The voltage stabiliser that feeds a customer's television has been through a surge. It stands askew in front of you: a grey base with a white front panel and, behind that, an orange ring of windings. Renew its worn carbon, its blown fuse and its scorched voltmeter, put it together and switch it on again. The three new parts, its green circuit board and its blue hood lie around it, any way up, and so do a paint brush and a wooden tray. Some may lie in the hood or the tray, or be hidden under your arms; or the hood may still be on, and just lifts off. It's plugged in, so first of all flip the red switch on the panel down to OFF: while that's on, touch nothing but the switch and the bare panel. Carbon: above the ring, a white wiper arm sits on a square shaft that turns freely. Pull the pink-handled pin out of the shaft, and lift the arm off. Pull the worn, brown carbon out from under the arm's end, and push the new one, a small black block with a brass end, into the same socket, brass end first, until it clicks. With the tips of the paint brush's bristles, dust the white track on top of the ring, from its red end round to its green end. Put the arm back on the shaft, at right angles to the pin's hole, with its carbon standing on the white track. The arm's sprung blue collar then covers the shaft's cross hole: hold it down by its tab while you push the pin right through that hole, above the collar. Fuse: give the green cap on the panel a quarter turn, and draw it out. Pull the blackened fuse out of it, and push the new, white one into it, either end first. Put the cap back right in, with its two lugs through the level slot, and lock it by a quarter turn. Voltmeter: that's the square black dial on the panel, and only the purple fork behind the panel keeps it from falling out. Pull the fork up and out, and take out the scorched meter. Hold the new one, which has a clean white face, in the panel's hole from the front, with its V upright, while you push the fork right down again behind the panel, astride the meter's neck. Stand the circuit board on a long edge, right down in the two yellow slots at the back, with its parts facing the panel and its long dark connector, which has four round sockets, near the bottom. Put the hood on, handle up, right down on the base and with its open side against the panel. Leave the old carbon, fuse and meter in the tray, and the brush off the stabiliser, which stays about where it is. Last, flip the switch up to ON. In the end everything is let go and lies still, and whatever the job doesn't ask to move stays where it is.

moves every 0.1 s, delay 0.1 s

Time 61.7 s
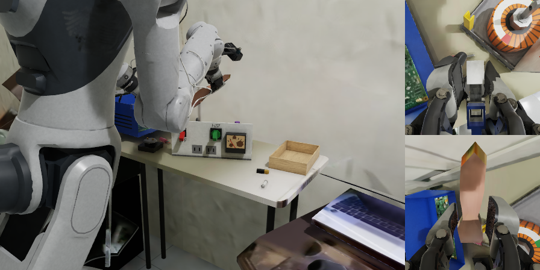C519 R510559564512569571554556437035e477548451 L463574544563570533552493415019e418461563

R497500516494509515490
R498507515494509514490
R497510515494509514490
R496520512493510515490
R496526512493510515490
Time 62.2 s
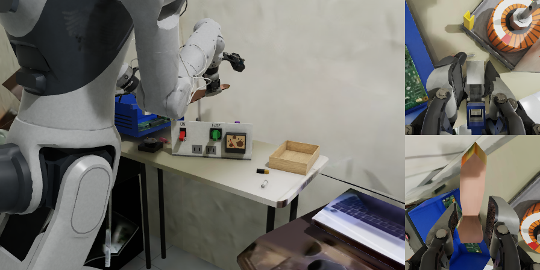C519 R507567569503580560526557422035e476543463 L463574544563570533552493415019e418461563

R495530511493509515490
R495530511493509514490
R498517508496506509490
R497517508496506509490
R498523510495508511490
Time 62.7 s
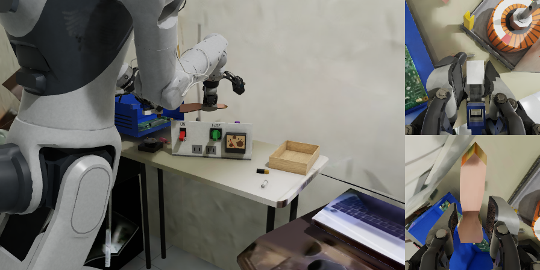C519 R505582572492586550504550414035e475538471 L463574544563570533552493415019e418461563

R497518508496506509490
R496516508497505509490
R498520509496506509490
R498520508496506508490
R499513507498503504490
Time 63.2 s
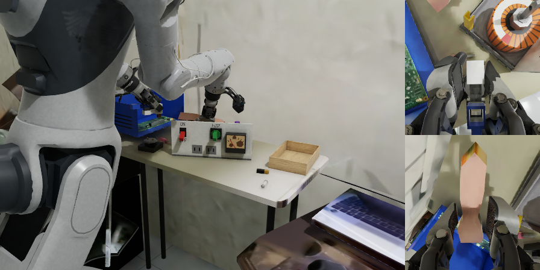C519 R503595574482588543486541410035e476533477 L463574544563570533552493415019e418461563

R500510506
R501510505501501501490
R501507504
R502505504
R503501504
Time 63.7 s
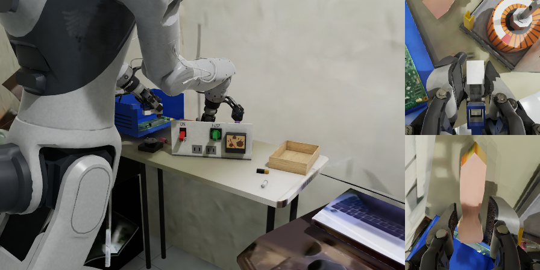C519 R502602574480588543485540410035e478531479 L463574544563570533552493415019e418461563

R503500504
R504501504
R504502503
R504503503
R505501503
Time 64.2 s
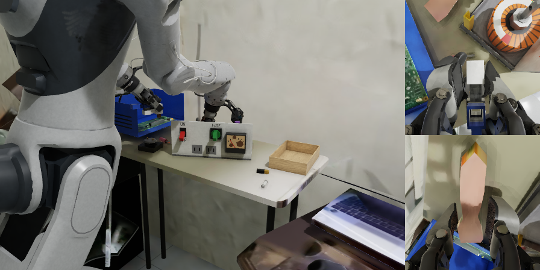C519 R502605574480588543485541410035e478531480 L463574544563570533552493415019e418461563

R504498503
R504497503
R504497502500501499518
R504497502500501499518
R504497502500501499516
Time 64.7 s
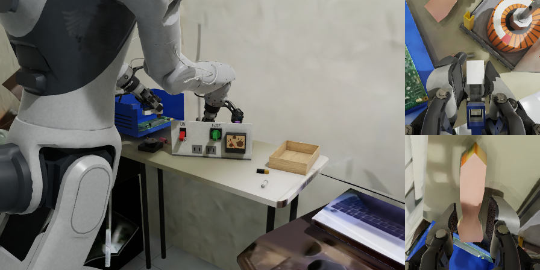C519 R502605575480588543484540410049e479531480 L463574544563570533552493415019e418461563

R504497503
R504496503
R504496503
R504496503
R504496503
R504496503
R504496503
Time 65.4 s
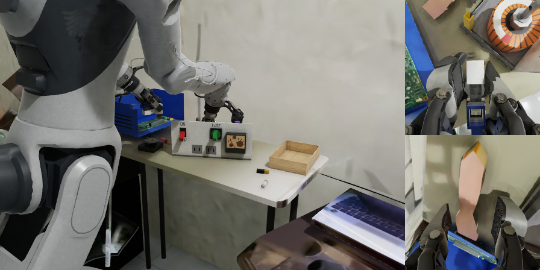C519 R502605575480588543484540410051e479530480 L463574544563570533552493415019e418461563

R503497502
R501498502
R501498501
R500498501
hold
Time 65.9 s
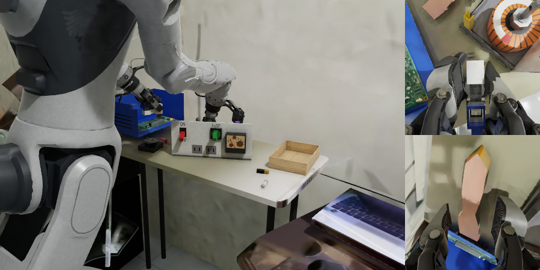C519 R503604575481588543484541410051e479531480 L463574544563570533552493415019e418461563

hold
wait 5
R502488496
R504476492
R508468490502497496492
R510467487503495492492
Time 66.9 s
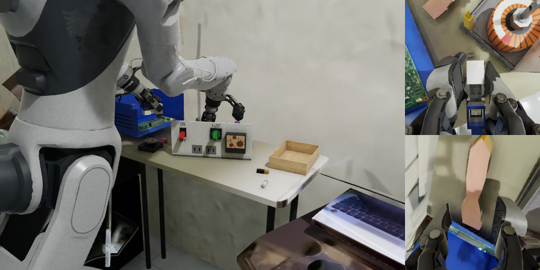C519 R503596573480588543486541410049e477533477 L463574544563570533552493415019e418461563

R509480490502497493495
R506488492503494491500
R506490491503490487500
R508489490504488485500 L505498498498501500490
R508490490505488485500 L511496496495501500490
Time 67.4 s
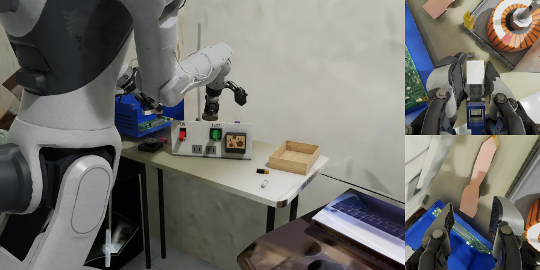C519 R506587569491588547508548412044e475539470 L463574544563571532552492415019e417460563

R508491489505488484500 L515493496494502499490
R507491489504488484500 L516493497494502499490
R507490488504488485500 L517493497493502499490
R508489488505488485500 L520491496492503499490
R508489485505489484500 L521491496492503499490
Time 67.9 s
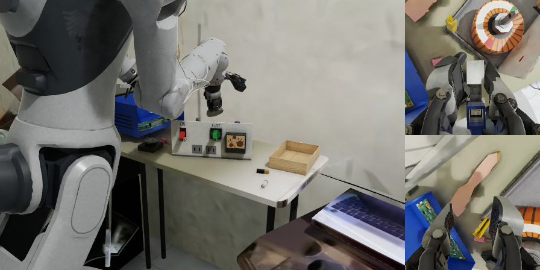C519 R509581564503584554539549422044e476545459 L471572541564574519548480415019e416455562

R508489483506489484500 L521490496492502499490
R508488479507489484500e510514461 L521491495492502499490
R508488474508490485500e510513456 L522491495492503499490
R508488468508491486500 L520492496493503499490
R506489464508493488500 L518492497493502499490
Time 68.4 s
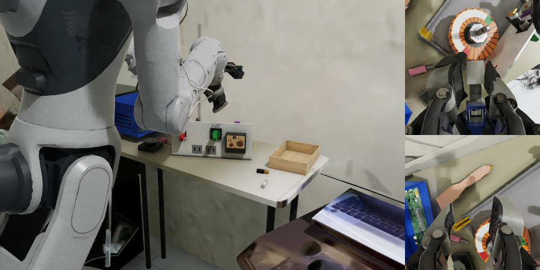C519 R512574554512574567565545439044e477550442 L480568537565576505544467417019e414451562

R505491469507495491500 L513493498495502499490
R505492468507496492500 L513494498495502499490
R505489466509495492500 L514494497494502500490
R505490465508495492500 L514494497495501500490
R506491464508496492500 L514494497495501499490
